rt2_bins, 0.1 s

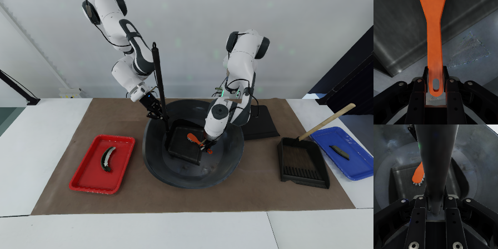R 509 -124 211, 40 65 -65, 86 -52 0, 21. L 619 114 51, 0 1 -100, -65 76 0, 24. Camera 977 -40 803, -58 4 -81, 3 100 3

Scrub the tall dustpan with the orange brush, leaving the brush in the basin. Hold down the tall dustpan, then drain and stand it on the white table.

0 128 128 128 128 128 128 255 132 137 128 128 128 120 255
